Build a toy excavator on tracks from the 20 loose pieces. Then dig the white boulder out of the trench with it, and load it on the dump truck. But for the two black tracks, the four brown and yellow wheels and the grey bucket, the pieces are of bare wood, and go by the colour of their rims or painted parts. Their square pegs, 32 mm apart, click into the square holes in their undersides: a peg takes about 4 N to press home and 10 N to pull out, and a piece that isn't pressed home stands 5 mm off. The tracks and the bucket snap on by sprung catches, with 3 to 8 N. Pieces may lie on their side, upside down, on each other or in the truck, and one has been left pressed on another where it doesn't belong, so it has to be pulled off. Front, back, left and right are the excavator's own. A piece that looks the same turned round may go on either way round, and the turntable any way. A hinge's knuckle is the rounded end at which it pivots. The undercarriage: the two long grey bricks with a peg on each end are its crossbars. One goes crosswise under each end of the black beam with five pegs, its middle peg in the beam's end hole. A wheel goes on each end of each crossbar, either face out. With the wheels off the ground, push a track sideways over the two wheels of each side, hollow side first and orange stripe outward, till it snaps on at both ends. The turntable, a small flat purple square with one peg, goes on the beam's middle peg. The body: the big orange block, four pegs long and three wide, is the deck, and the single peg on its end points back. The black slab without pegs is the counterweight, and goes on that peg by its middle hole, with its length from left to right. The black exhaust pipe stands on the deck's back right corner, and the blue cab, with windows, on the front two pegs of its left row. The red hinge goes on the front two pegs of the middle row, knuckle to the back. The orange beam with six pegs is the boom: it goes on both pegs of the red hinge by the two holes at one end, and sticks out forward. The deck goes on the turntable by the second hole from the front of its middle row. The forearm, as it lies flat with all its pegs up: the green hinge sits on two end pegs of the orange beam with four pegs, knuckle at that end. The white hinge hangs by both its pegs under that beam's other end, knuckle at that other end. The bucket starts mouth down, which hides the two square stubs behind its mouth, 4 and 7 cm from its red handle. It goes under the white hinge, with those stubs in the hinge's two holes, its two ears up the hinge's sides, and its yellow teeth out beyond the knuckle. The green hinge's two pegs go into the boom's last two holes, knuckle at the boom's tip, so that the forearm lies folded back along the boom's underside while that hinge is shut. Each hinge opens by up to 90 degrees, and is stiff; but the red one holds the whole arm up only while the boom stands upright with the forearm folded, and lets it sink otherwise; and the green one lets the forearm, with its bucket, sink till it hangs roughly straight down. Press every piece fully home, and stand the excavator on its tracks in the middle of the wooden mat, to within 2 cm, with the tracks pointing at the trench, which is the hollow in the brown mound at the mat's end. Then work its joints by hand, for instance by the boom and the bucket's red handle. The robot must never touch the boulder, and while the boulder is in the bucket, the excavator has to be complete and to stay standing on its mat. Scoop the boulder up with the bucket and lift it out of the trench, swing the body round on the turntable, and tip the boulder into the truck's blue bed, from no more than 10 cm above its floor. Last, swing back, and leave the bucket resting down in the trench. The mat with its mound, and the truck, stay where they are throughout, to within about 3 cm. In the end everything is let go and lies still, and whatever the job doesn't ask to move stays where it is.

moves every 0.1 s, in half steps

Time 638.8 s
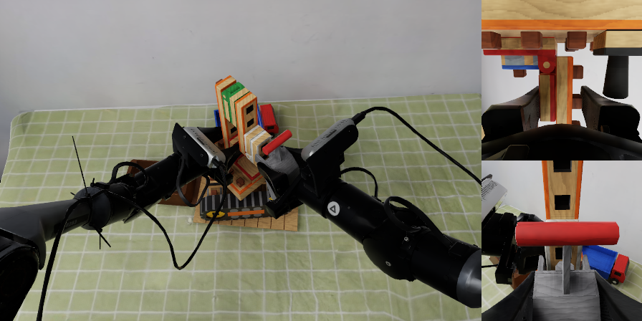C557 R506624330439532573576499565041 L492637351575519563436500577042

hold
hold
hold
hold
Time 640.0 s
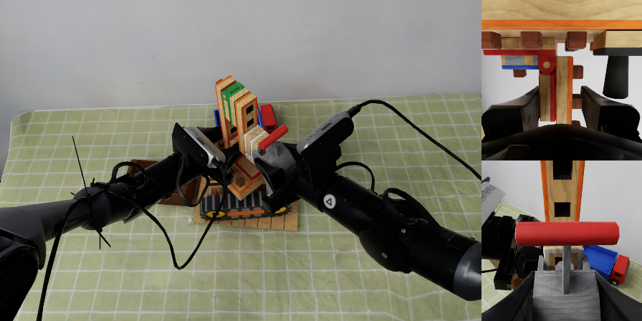C557 R505623332439534572576499565041 L492637351575519563436500577042

R497508504
R499508503
R500508500
R500508500
R500508500
R500508500
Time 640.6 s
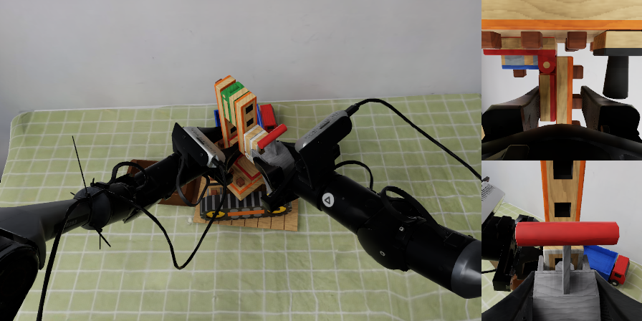C557 R505623332439534572576499565041 L492637351575519563436500577042

R500506500
R500506500
R502506499
R502506499
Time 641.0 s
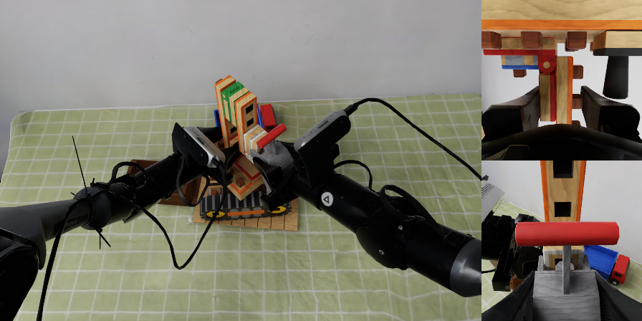C557 R505624333440535572576499565041 L492637351575519563436500577042

R502504499
R502504499
R501504497
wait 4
R498504501501498502490 L499500498
R497506504504496503490 L501500497
R494504507504498505490 L503500496500502500490
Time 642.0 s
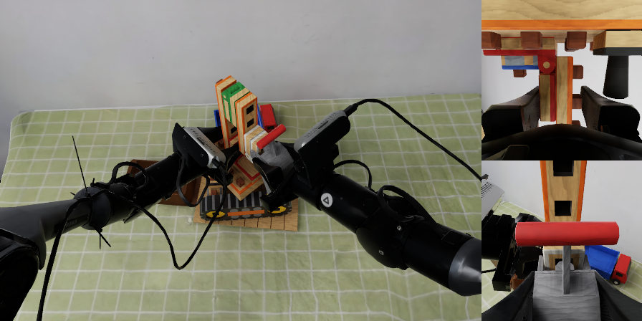C557 R505624333439535571576500565041 L492637351575519563436499577042

R492502506 L506500493500504500490
R493498508 L508500489500506500490
R493494510 L512500488500506500490
R492490511 L515498484502508499490
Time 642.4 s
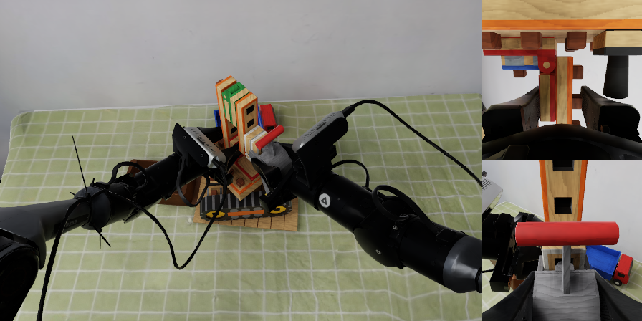C557 R504625333439534571576500565041 L492637351575519563436499577042

R490488511504500505490 L520498482503510501490
R492490511 L518498483503510501490
R493490510 L518498483503510501490
R494490507 L518498483502508499490
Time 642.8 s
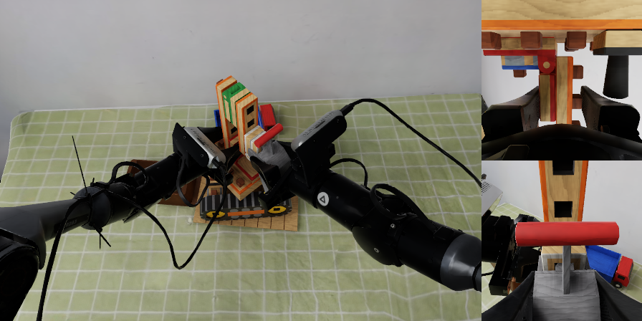C557 R504625334438533571576500565041 L492637351575519563436499577042

R494492507 L518498483502508499490
R496494506 L514500487500506500490
R496494506503500501490 L509500491
R497496504 L504500494500502500490
R497498504 L501500497499500498490
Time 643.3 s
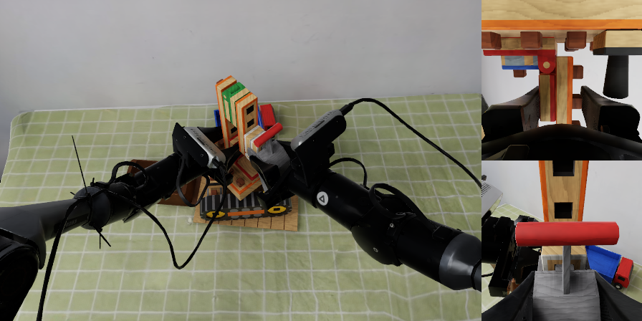C557 R503625334438533571576500565041 L492637351575519563436499577042

L499500498
R499500503 L499500498
L498500501499498498490
hold
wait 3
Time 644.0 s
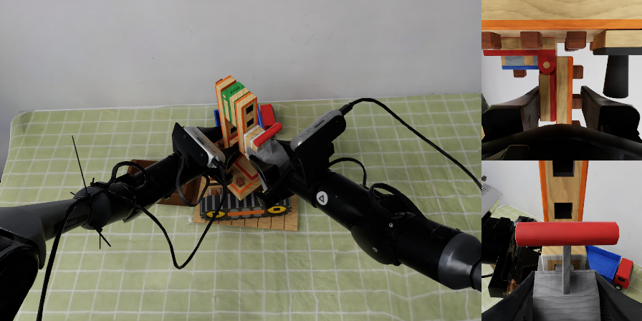C557 R503625334438532572576500565041 L492637351575519563436500577042

R500500500499500498528
R500500500499500498528
R500498500500500500518
R500492500
